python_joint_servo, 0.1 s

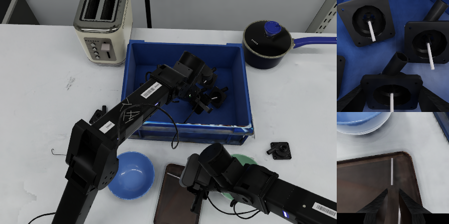R joints 51 82 49 -24 -8 -17, 206 -17 35, 20 53 -82, 93 -36 -1, 14. L joints -33 135 119 -44 6 10, 461 -43 38, 32 -37 -87, -73 -68 2, 53. Camera 41 32 776, 44 1 -90, 3 -100 0
right.servo_j([0.885, 1.425, 0.853, -0.411, -0.133, -0.289])
right.gripper.move(0.014)
left.servo_j([-0.582, 2.359, 2.073, -0.768, 0.112, 0.178])
left.gripper.move(0.053)

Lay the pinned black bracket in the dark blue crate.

right.servo_j([0.886, 1.425, 0.855, -0.412, -0.133, -0.290])
left.servo_j([-0.582, 2.367, 2.078, -0.759, 0.105, 0.177])
left.gripper.move(0.012)
